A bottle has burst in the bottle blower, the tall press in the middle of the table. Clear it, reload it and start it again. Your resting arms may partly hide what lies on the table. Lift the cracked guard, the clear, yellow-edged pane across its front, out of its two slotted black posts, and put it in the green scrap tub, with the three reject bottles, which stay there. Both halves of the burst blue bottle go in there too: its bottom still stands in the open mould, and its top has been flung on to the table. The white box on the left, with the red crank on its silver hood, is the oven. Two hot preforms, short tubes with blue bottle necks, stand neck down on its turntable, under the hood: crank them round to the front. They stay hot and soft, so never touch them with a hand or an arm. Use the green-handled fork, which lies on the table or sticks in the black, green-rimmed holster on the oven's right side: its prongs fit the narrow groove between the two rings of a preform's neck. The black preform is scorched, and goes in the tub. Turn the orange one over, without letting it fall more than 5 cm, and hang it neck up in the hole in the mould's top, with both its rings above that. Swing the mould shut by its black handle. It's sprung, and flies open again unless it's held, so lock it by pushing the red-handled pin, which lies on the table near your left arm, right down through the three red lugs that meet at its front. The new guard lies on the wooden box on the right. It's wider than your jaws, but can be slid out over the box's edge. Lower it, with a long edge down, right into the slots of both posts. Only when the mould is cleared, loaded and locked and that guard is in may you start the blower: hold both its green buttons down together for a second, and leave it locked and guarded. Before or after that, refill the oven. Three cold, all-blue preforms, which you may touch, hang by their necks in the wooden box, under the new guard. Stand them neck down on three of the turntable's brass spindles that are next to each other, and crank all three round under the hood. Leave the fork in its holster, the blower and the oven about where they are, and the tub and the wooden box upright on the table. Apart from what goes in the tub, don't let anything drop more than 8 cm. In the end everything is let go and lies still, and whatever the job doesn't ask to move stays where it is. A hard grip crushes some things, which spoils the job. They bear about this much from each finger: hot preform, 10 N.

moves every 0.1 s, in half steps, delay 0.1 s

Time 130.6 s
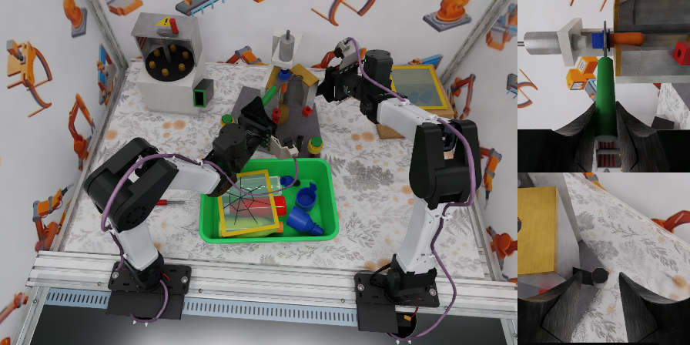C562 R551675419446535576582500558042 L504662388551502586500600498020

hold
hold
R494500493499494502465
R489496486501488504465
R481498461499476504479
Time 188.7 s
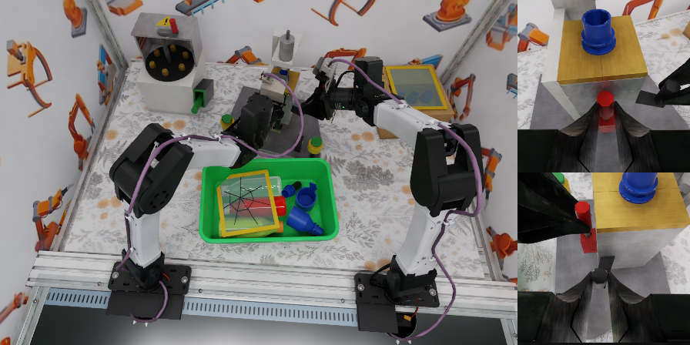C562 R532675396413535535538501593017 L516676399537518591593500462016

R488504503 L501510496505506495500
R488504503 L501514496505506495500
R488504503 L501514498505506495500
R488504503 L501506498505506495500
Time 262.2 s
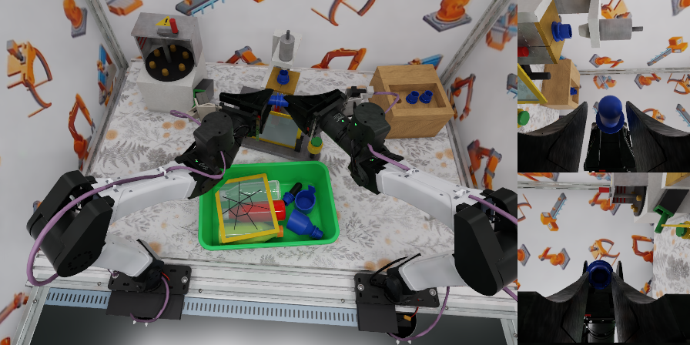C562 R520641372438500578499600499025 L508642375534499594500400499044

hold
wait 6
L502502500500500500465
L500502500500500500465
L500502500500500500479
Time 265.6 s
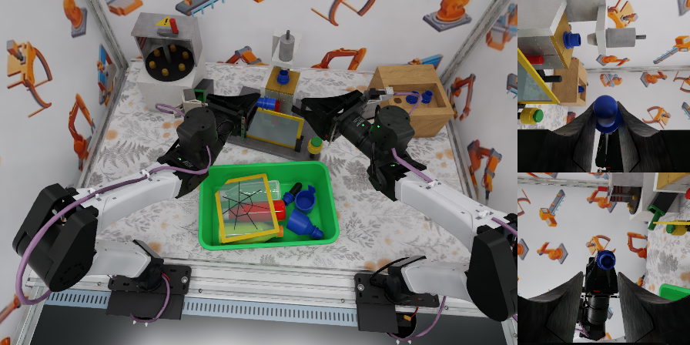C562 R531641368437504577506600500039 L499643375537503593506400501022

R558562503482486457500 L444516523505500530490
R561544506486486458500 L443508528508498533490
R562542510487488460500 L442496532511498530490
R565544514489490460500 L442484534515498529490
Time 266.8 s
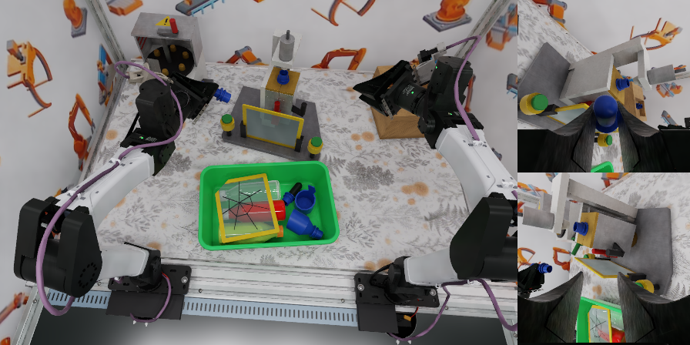C562 R567647387450534580559581503039 L473648388529515594552415497022

R568556501481492461500 L439494545514496536490
R569556498478492460500 L437496545512496536490
R569558496477494462500 L439494545512494534490
R576558499476496460500 L437490547514494536490
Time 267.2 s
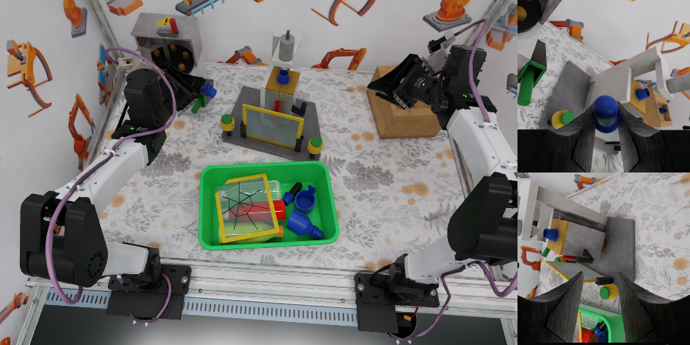C562 R578651392456544578573568504039 L464648393525517595566425496022

R580558500476498458500 L435490548515494538490
R578554500478498460500 L435492548514494536490
R582550501480498457500 L431490549514494536490
R582548501480498457500 L431488549517494537490
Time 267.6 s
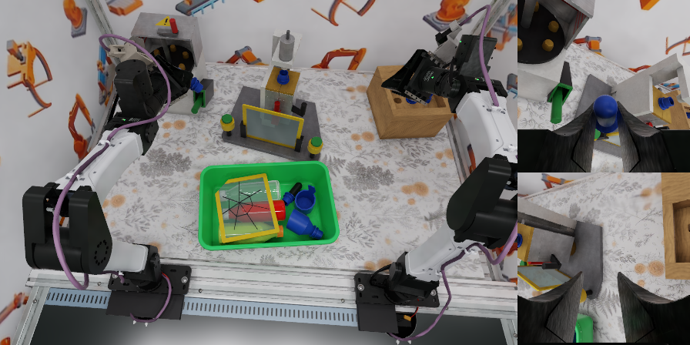C562 R590654397465553577585553502039 L455648398521518596578438494022

R579544502480498459500 L433486548516494535490
R580544502482498459500 L431486549517494537490
R583546503482498459500 L430482551519494539490
R580544502481498461500 L431478549519494537490
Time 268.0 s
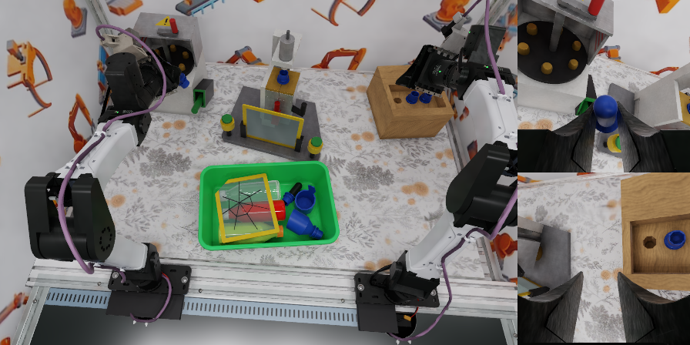C562 R602656403476558578594534503039 L447649403517518597588453494022

R582540508483498461500 L429478549519494539490
R582538510485498460500 L427476550521492538490
R576536509487498462500 L429478549521492536490
R571546514488498466500 L420480555522492540490
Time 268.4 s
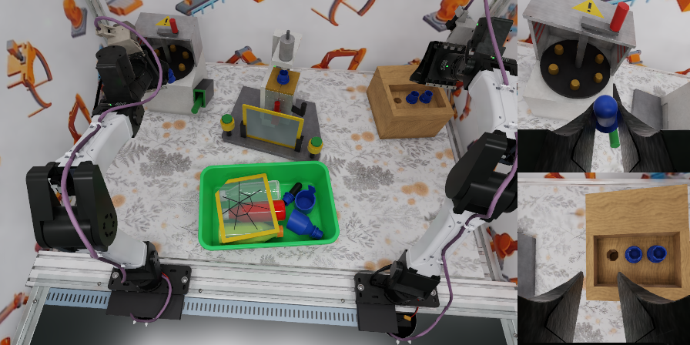C562 R613658410487561578599516504039 L438649408512519597595469494022

R567552524490498467500 L412476561522490544490
R547570526489496478500 L415478569524490544490
R529582526489496486500 L424480571524490540490
R515564513490498492500 L447480553521492528490
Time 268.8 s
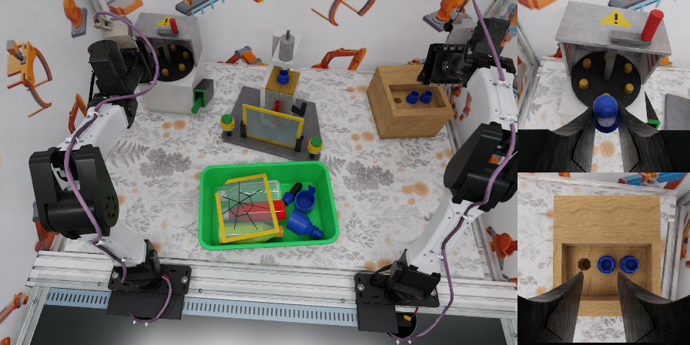C562 R621665415494563578600503506039 L428651415507518598599487495022

R508552506490498494500 L455484555519492520490
R500540502493498496500 L458484557520492514490
R500540498491498498500 L459482555519490510490
R500540492490500500500 L465490551516490507490
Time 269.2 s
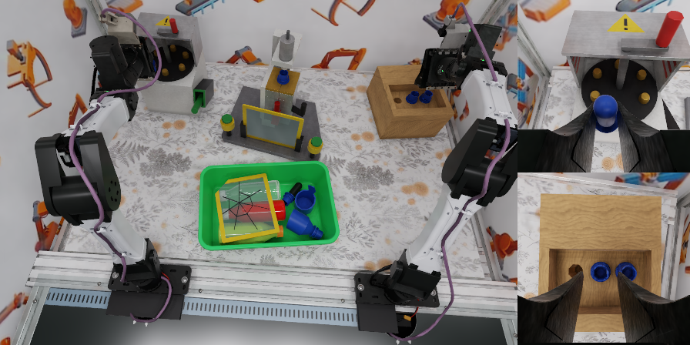C562 R623670419495562578600500507039 L425653422506517598600496494022

R499542488486500501500 L467490545515490505490
R498540484486500501500 L470488546517492504490
R498540484486500501500 L471490542515492503490
R498536484486500501500 L474490539515492503490
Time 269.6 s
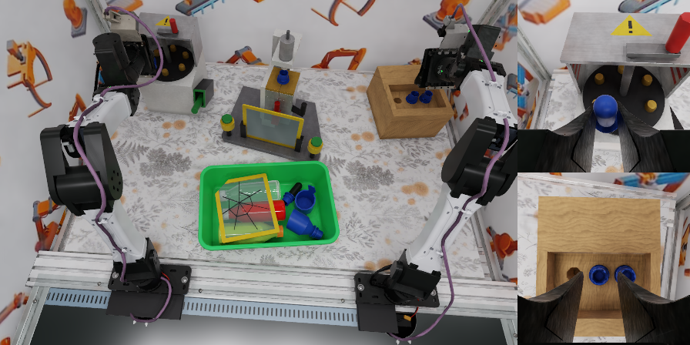C562 R623670419495562578600500507039 L425655426506517598600498494022

R498536484486500501500 L473484533515492503490
R498534484488500501500 L474484531515492503490
R498528484488500501500 L475486533515492503490
R496520482490500500500 L475490534515492503490
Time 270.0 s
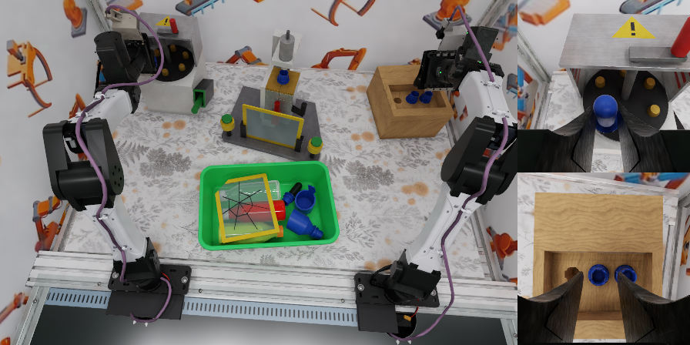C562 R623673419495563577600500507039 L424656428506517598600498494022

R496518484492500500500 L477494534515492503490
R495514489494500501500 L478490528515492503490
R496508493 L477484524515492503490
R497500497 L478478521515492503490
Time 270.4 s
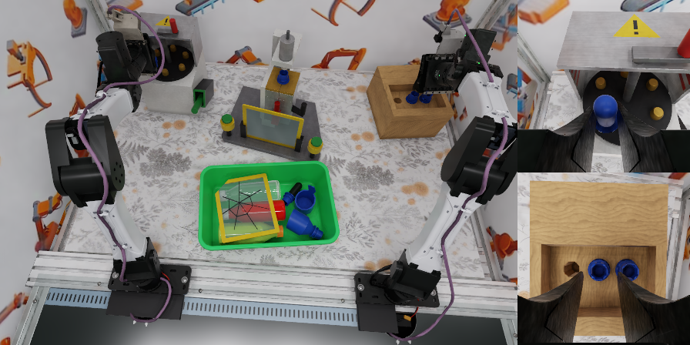C562 R623675417495567574600500507039 L424658430506518598600498494022

L478478521515492503490
R498496500 L478482521515492503490
R498496500 L482484519515494501490
R498496500 L482486512513494501490
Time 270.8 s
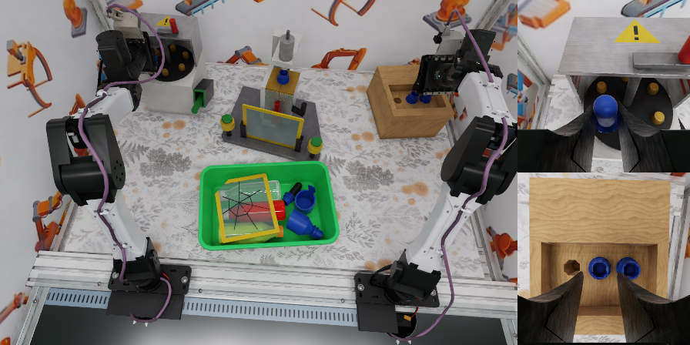C562 R623676417495567574600501507039 L424657431506516599600498494022

R499494502 L483482508511494502490
R499494502 L486482503508496500490
R499494502 L490488502
R499494502 L494496499
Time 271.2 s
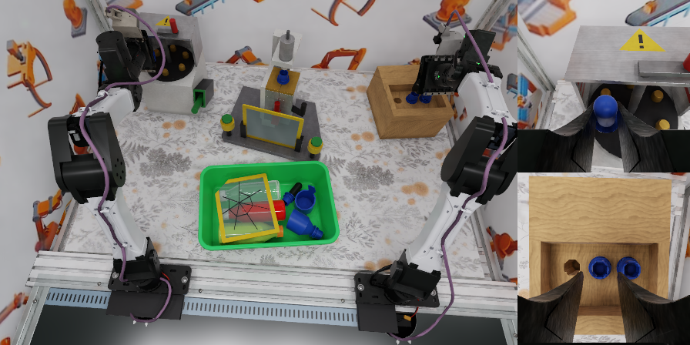C562 R623676417495567574600501507039 L422655433504511599600499496022

R500494502
R500494502
R500494502
R502498508 L500508502
R504504516506500499500 L500512502496500499490
R503516520 L499516506
R501526522 L500520508
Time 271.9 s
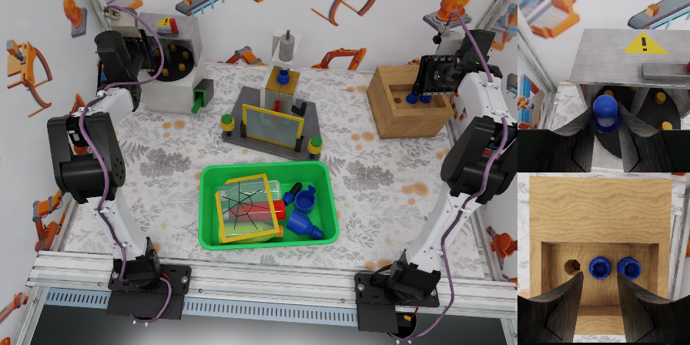C562 R623676417495567574600500507039 L422655433503510599600500497022

R501530520 L499522506
R502536516 L501518504
R503536514 L500510502
R503534512 L500504502
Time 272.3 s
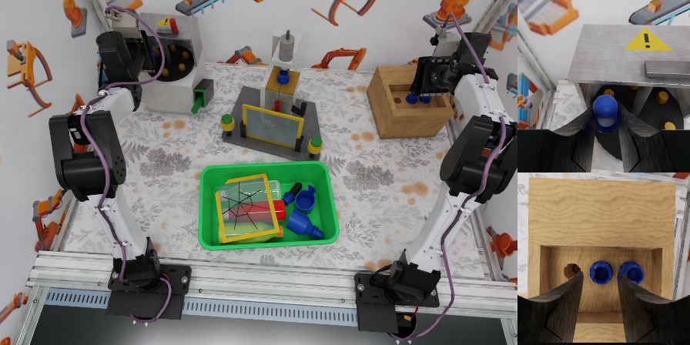C562 R622678418494566575600500507039 L422657434503512599600499497022

R503528514500502500500 L500504502
R503528512 L500504502
R502528508498502500500 L500506502
R504524507 L500508500
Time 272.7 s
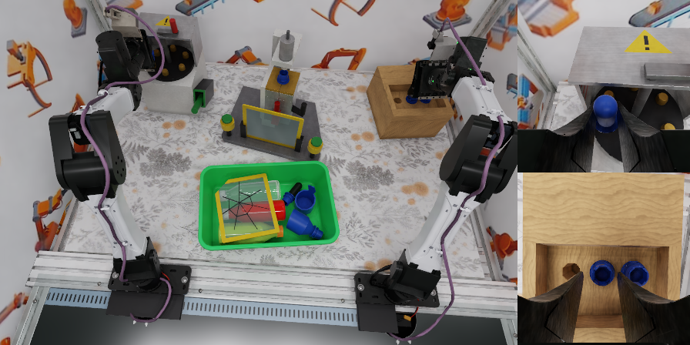C562 R622681418494567574600500507039 L422656434503511599600499497022

R504522507 L500510500
R504522507 L500510500
R504520507 L500508500
R504518509 L500506498
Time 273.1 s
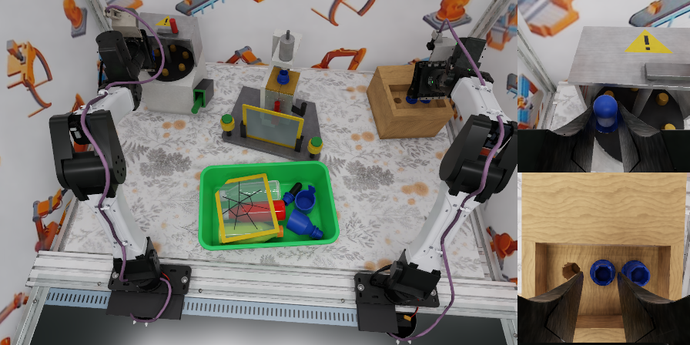C562 R622682418494567574600500507039 L421657434503511599600499497022

R504518509 L500504498
R504516507
R503510505
hold
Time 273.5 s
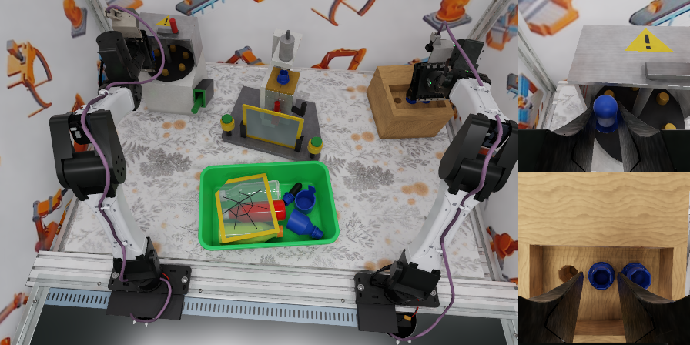C562 R622684419495567574600500507039 L421657434503512599600499497022

hold
hold
hold
hold
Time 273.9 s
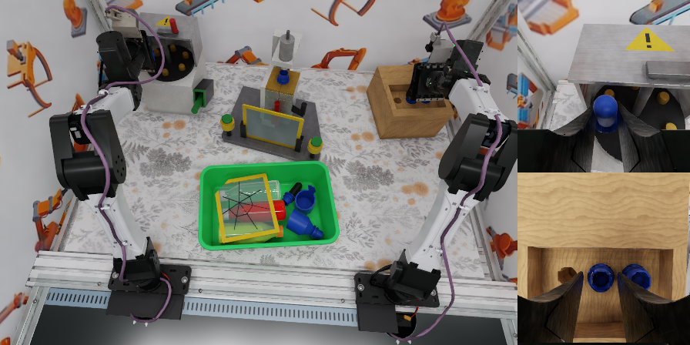C562 R622684419495567574600500507039 L421657434503512599600499497022

hold
hold
R501500494498500500473 L502504500
R500502490496500501473 L500508502498500500490
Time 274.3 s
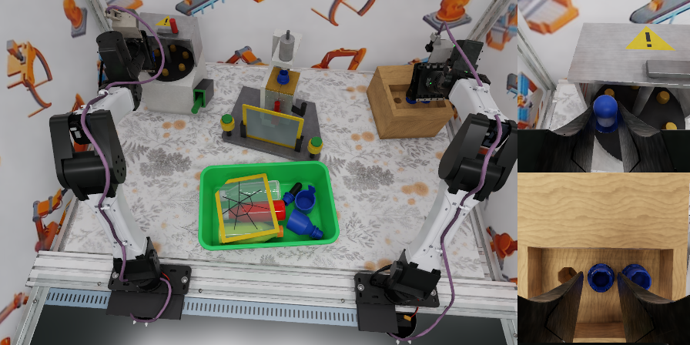C562 R622684419495567574600500507034 L421657434503512599600499497022

R496492484492500502483 L500516502
R495480479491500504488 L501522504496500499490
R494456475489500505488 L501528504
R494430473487500505488 L501532504494500499490
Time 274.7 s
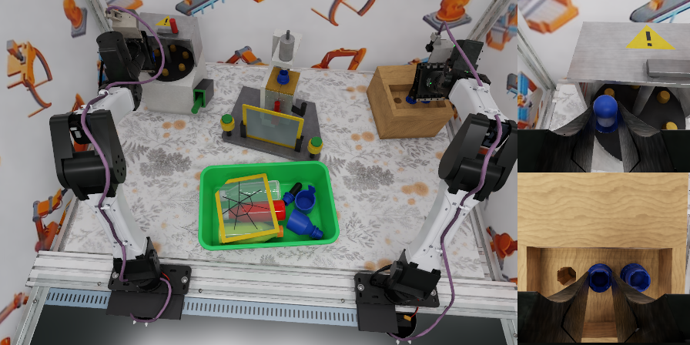C562 R622684419495567574600500506024 L421658434503513599600499497022

R491408471487498505490 L500526502
R488400468489498507490 L500518502
R487430468489496507490 L500514502
R482436467492496508490 L500514500
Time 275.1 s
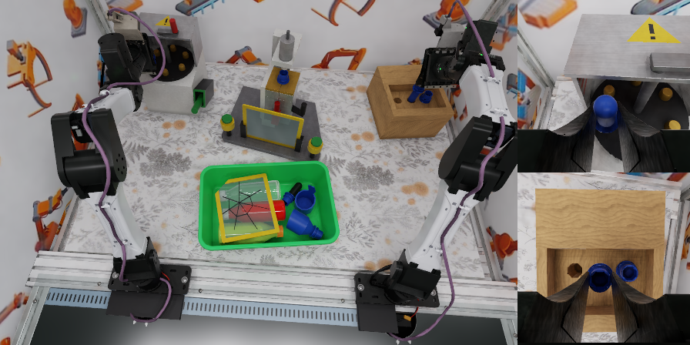C562 R622670419496568573600500506025 L421660435503514599600499497022

R476430469496496509490 L502514501
R476416475500494510490 L502514501
R454410480508494519490 L500512500
R431414479515494529490 L500508500
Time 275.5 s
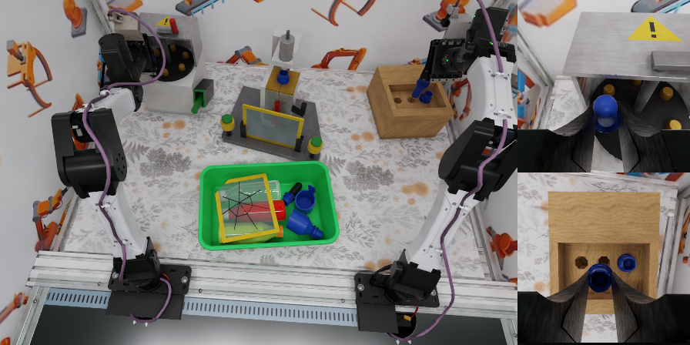C562 R621662417495568573600502506025 L421661435503515599600499497022

R429434475511494530490 L500504500
R414428466514494534490
R404410467519494537490
R406406466520494534490
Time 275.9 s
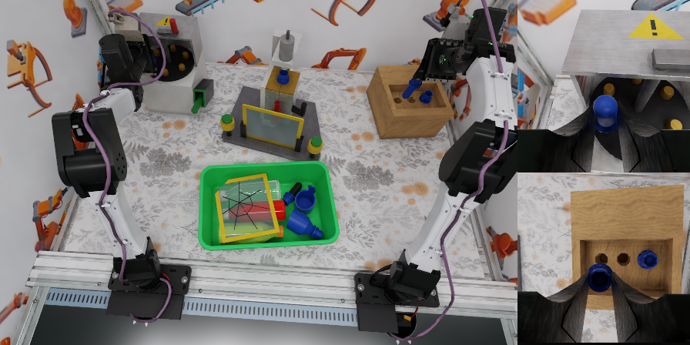C562 R612663413485568571598518504025 L421662435503515599600499497022

R404402467523494538490
R402406467522494540490
R410416465519496537490
R406416466519496539490
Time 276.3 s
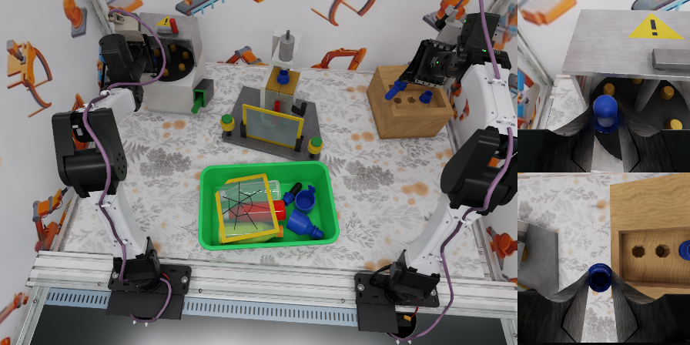C562 R601659409476564573595532503025 L421662435503515599600499497022

R403416463520496541490
R412416465519494539490
R410412465522494540490
R408410464522496540490
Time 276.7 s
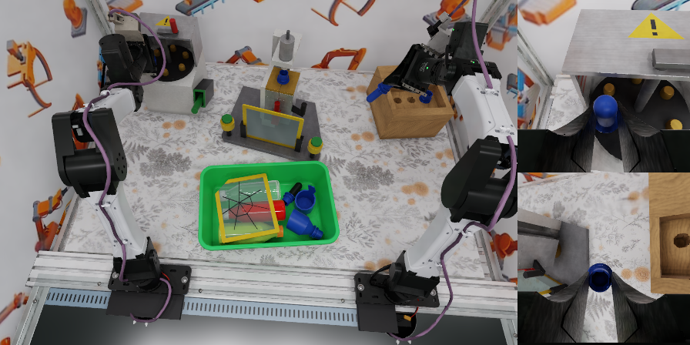C562 R589657404466558574588548502025 L421662435503515599600499497022

R411416463519496539490
R407412462522496540490
R409410461522496542490
R418416464519496539490
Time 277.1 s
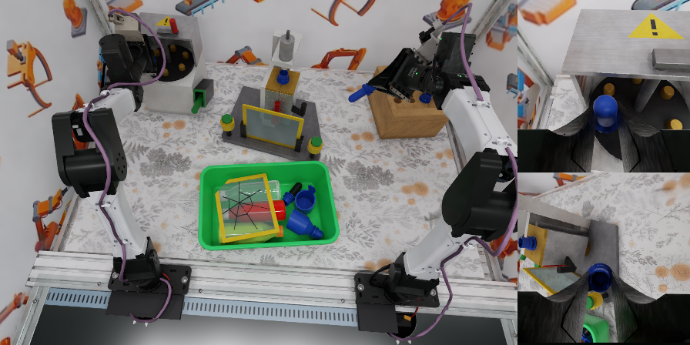C562 R576655398457550576576564501025 L421662435503515599600499497022

R416412464522498540490
R411410463522502544490
R426416464521502538490
R426416464519502539490
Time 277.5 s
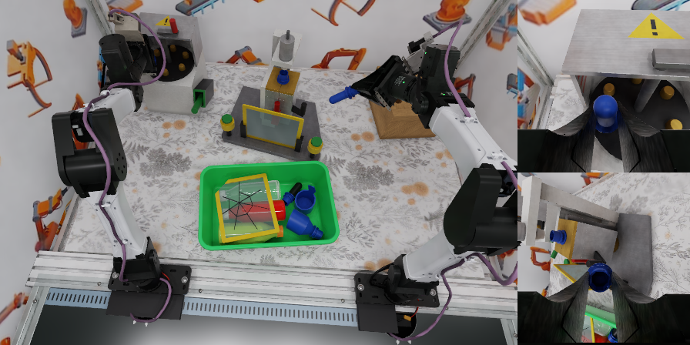C562 R564653394451542576565576500025 L421662435503515599600499497022

R429416467520504541490
R432426462515504540490
R427426459513504540490
R429422461516504542490
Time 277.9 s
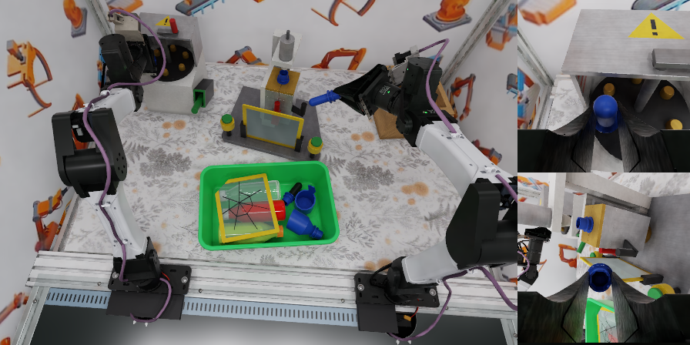C562 R551651387444532576548588499025 L421662435503515599600499497022

R437422465516506542490
R434418464518506543490
R433412466519510547490
R441412468521510545490
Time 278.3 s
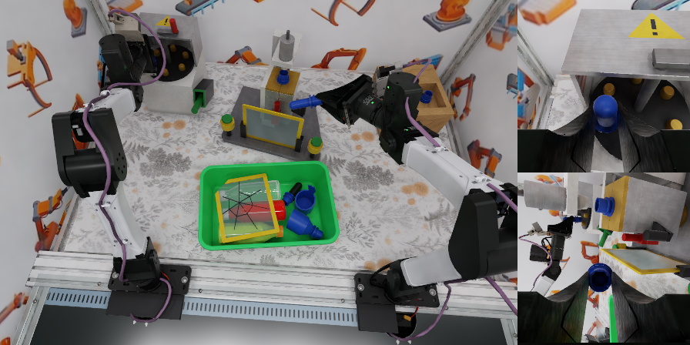C562 R540651382440525576534594497025 L421662435503515599600499497022

R446414469520508543490
R455416473517508539490
R461422474516508535490
R467426475515506531490
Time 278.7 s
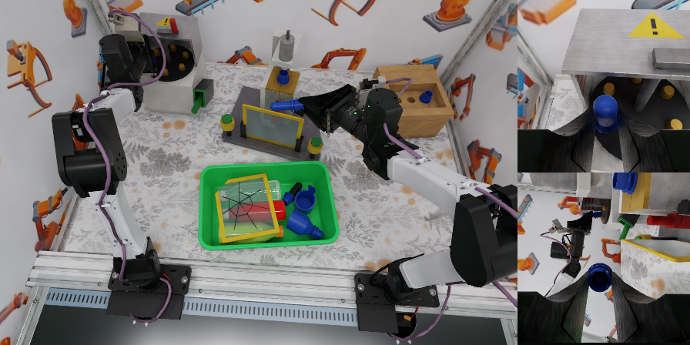C562 R529649378438515577519598496025 L421662435503515599600499497022

R479432480515506527490
R486436483514506524490
R488440484515504519490
R490446484514502517490
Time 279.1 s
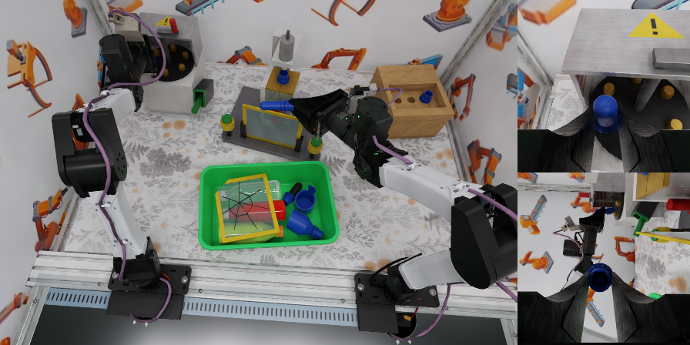C562 R523647375438509578509599495025 L421662435503515599600499497022

R491450486512502516490
R491454486511502514490
R491458486509502514490
R493462485509502512490
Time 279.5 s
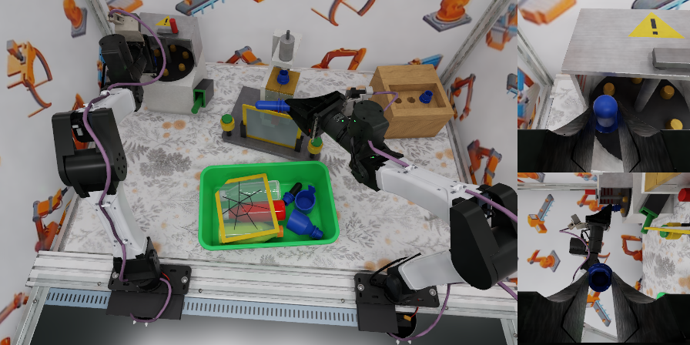C562 R521646373437506578504600495025 L421662435503515599600499497022

R498462490510502510490
R503462493510502508490
R505460495512502507490
R503464495512502506490
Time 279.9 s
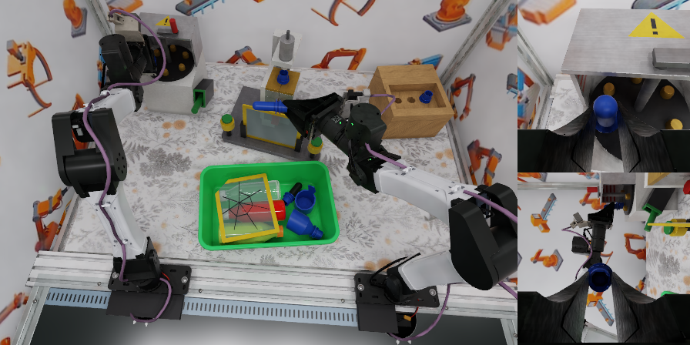C562 R519646372437505578502600495025 L421662435503515599600499497022

R503464495512502506490
R503464495510502506490
R503468495509500504490
R503472493507500504490
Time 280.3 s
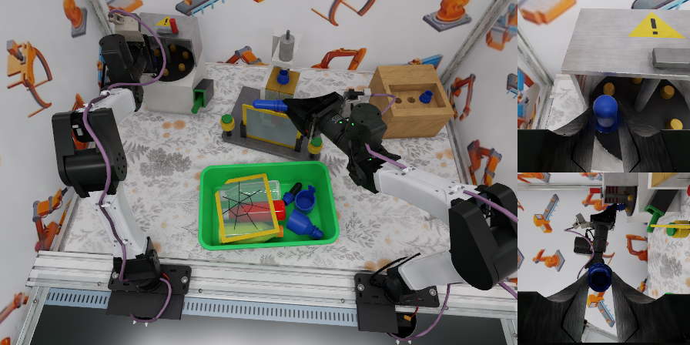C562 R520645373438504578501600496025 L421662435503515599600499497022

R503474493507500503490
R503478495507500503490
R501484496
R500496498
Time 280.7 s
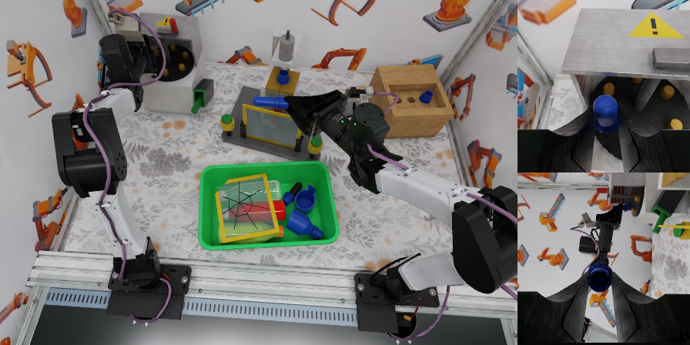C562 R520642372438500578499600499025 L421662435503515599600499497022

hold
hold
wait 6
L500500500500500500514
L500500500500500500506
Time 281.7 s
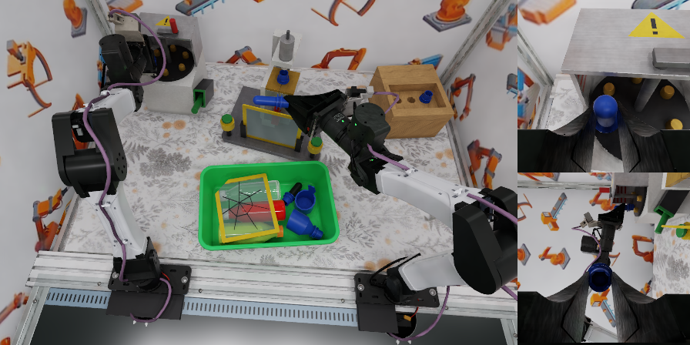C562 R520641372438499578499600500025 L421662435503515599600499497022

L501496498500500500517
L501492498502500500510
L503486477502502500509
L506478455
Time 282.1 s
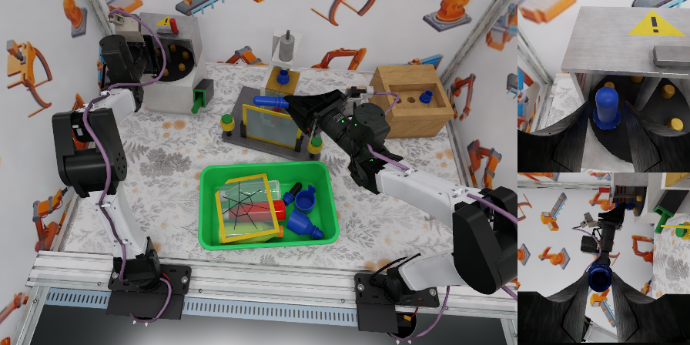C562 R520641372438500578499600500025 L421663434503516599600498497040

L506468437501504498500
L506432427506504499500
L514404427512504491500
L526408426510504483500
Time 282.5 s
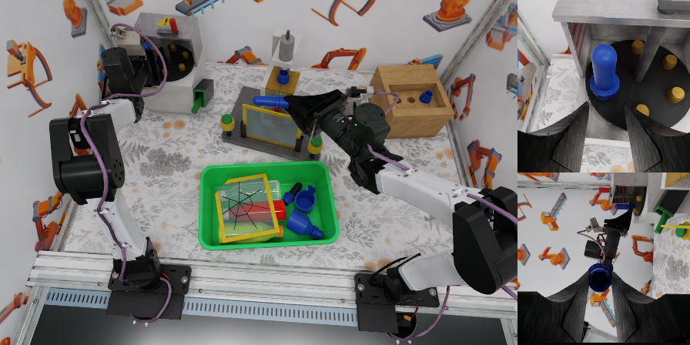C562 R520641372438500578499600500025 L422667426503521598600497498041

L547430428505506468500
L564452430500508455500
L578460431496510446505
L586460429497512441505
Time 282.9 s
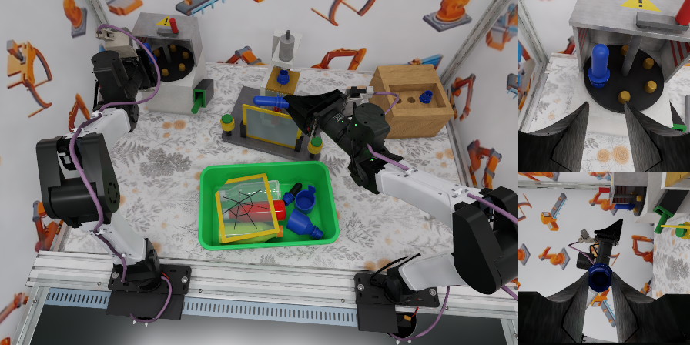C562 R520641372438500578499600500025 L424660416503518598599485500041

L594452429498512439505
L594450427500512438500
L591448430502512438500
L589450430502510438500
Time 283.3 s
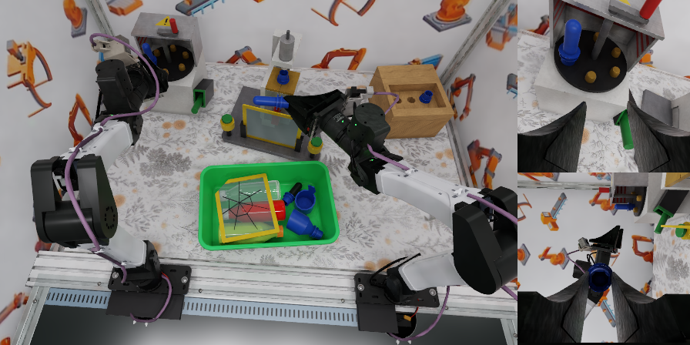C562 R520641372438500578499600500025 L435657406508518598592460499047

L587450431502510436500
L587448431502510436500
L582446430504508437505
L580444430504508437505
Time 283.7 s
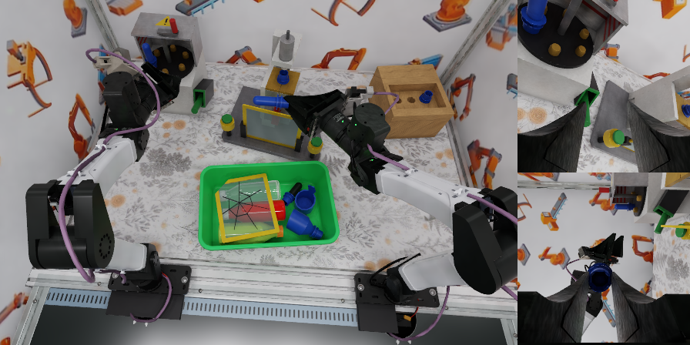C562 R520641372438500578499600500025 L446654397516516598577436498048

L576444431504506437505
L571442432504504437500
L567440433506502435500
L565440434506500435500
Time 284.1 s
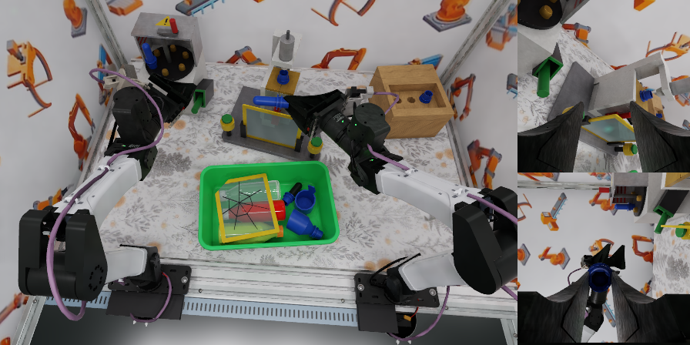C562 R520641372438500578499600500025 L459652387523513597556417498053

L563438436506498435500
L559436437507498435500
L554436438507496435505
L548436440507494433505
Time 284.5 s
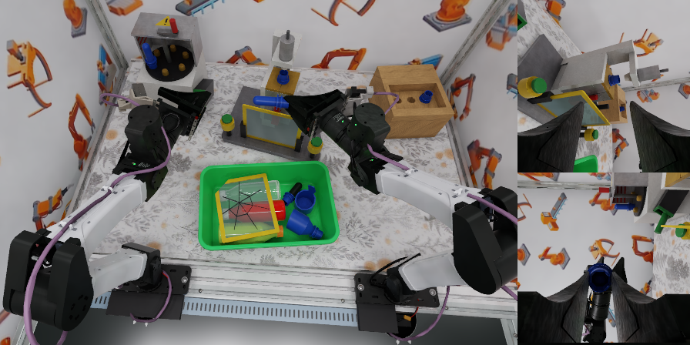C562 R520641372438500578499600500025 L470649377527508596531405499054

L555444446505496443507
L561452453504498454500
L562462459502502465500
L564468465502500473505
